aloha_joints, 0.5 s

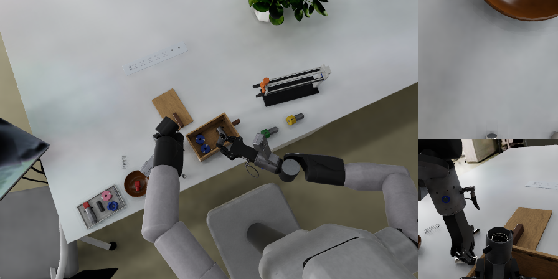R joints 21 38 -65 -106 51 -4 -19, 449 46 156, 75 64 -18, 60 -76 -23, 25. L joints -83 16 127 -42 124 -42 48, 528 214 13, 0 0 -100, 87 49 0, 10. Camera 283 172 1120, 20 -9 -98, -41 -91 0
[-1.446, 0.278, 2.217, -0.729, 2.156, -0.728, 0.834, 0.15, 0.371, 0.664, -1.127, -1.842, 0.890, -0.070, -0.336, 0.35]

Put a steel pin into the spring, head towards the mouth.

[-1.473, 0.290, 2.216, -0.761, 2.156, -0.744, 0.840, 0.00, 0.371, 0.664, -1.127, -1.842, 0.890, -0.070, -0.336, 0.17]
